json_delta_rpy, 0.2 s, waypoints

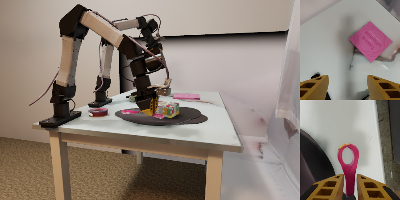R 400 -210 69, 30 -7 -95, -24 -97 0, 16. L 286 510 319, 40 47 -79, 76 -66 0, 50. Camera 551 -893 243, -22 96 -18, 98 22 0

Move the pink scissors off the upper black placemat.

{"right": {"position": {"x": -9.0, "y": 0.0, "z": 34.4}, "rotation": {"roll": -1.9, "pitch": -7.4, "yaw": -1.8}, "grip": 0.10}, "left": {"rotation": {"roll": 0.0, "pitch": 0.0, "yaw": -0.1}}}
